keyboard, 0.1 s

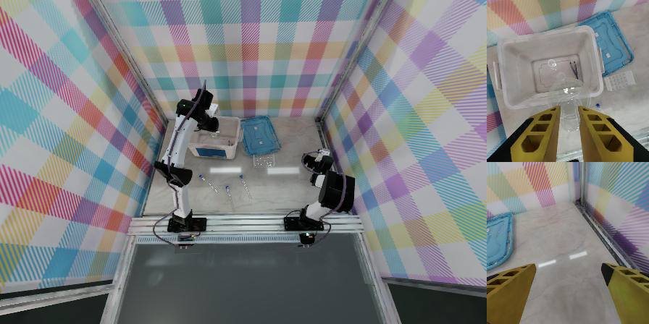R 412 877 542, 15 45 88, 97 13 -22, 93. L -166 651 584, 12 89 44, 96 0 -26, 22. Camera 963, -1 86 51, 100 2 0

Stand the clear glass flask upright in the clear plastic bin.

L> a16 f17 w14 k1 q1 j1 x5
